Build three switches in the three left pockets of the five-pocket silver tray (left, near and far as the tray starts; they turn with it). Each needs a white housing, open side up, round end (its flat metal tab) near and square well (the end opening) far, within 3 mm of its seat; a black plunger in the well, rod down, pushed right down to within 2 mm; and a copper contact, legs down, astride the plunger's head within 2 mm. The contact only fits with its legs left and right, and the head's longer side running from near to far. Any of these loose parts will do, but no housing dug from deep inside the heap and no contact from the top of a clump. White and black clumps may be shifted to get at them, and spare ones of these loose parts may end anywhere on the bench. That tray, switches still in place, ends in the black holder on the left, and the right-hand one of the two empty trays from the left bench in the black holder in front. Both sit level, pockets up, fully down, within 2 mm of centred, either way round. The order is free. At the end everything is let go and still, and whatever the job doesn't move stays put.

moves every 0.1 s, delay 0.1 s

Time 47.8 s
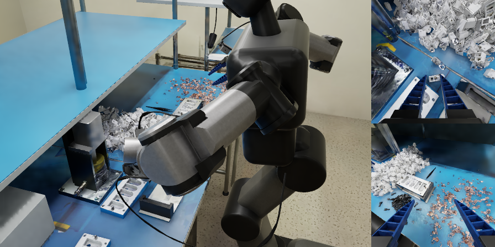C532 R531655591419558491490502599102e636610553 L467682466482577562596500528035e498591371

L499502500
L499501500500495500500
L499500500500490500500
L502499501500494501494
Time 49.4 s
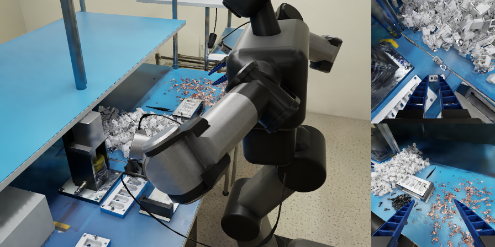C532 R531655591419558491490502599102e636610553 L466683466476577560593500537024e500595370

L500497500
L500495500
L499491500
L499488501
L499486501
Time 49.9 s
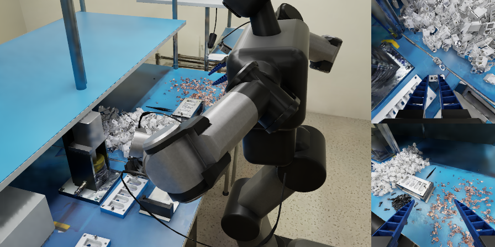C532 R531655591419558491490502599102e636610553 L467681466476577560593500537024e500593370

L499485501
L497482513502503501500
L497480525503505501500
L497473539504507502500
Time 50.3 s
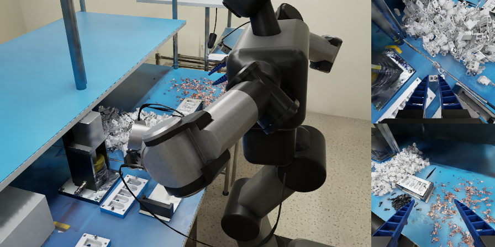C532 R531655591419558491490502599102e636610553 L466674469478576561594499535024e499590371

L497468547505509502500
L498463554506511502500
L499462555506511502500
L505465558505513501500
